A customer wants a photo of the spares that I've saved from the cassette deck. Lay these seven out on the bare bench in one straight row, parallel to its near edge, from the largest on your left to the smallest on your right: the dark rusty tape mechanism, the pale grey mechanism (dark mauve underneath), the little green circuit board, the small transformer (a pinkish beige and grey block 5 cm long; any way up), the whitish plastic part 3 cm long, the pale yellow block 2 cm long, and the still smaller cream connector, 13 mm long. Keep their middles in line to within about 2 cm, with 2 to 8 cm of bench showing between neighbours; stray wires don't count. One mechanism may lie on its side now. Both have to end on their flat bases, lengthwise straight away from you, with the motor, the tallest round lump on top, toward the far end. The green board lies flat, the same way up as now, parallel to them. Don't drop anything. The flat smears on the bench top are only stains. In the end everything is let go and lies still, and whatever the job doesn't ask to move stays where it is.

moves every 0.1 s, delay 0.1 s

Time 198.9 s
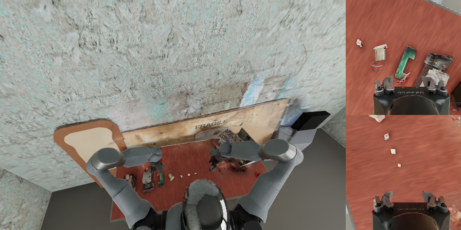C546 R563788381475597505524501597069e621647333 L459788371500600501414500448069e410649328

hold
hold
hold
hold
hold
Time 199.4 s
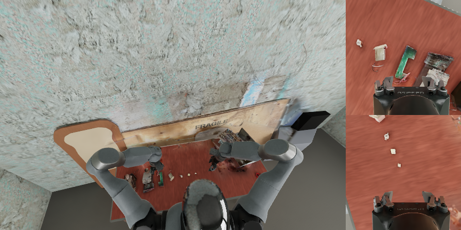C546 R563788381475597505524501597069e621647333 L459788371500600501414500448069e410649328

hold
hold
hold
hold
hold
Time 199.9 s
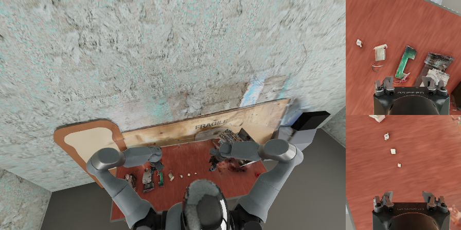C546 R563788381475597505524501597069e621647333 L459788371500600501414500448069e410649328

done
